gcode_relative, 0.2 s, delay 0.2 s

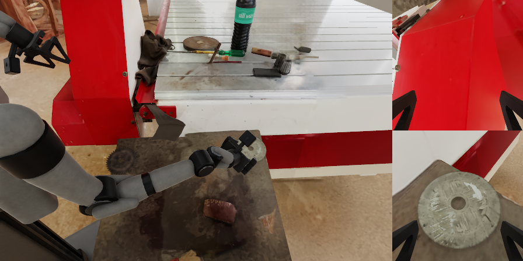R 647 -225 9, 89 16 -42, 9 -98 -18, 89. L 193 242 298, 56 -2 -83, -50 79 -36, 89. Camera 194 -525 599, 43 58 -69, 82 -57 2

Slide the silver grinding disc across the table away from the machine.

T1 G91 G1 X12.6 Y11.4 Z0.7 A-0.7 B-0.2 C1.7 S59.5
